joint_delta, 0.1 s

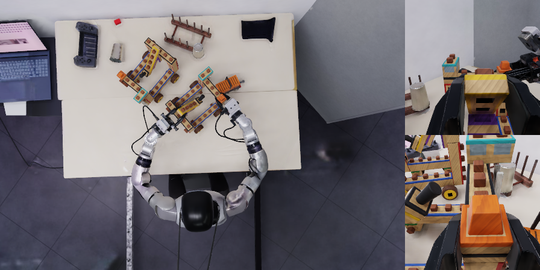R joints -64 -49 37 26 61 19 20, 464 -122 182, 78 57 -26, 59 -81 0, 31. L joints -54 49 -30 11 -62 2 -27, 405 48 252, 58 -80 17, -81 -58 -1, 31. Camera 240 -24 1505, 5 -1 -100, -9 -100 0

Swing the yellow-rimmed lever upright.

R500500500500500500501469 L419535475476471645541469
